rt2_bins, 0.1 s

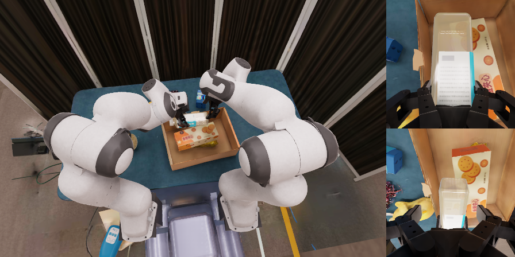R 399 -124 230, -2 40 -92, -100 -6 0, 85. L 386 -22 168, -1 -42 -91, -100 -4 3, 49. Camera -185 -22 1155, 46 -3 -88, -8 -100 -1

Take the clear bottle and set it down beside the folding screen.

0 128 128 128 128 128 128 0 128 129 128 128 128 128 227
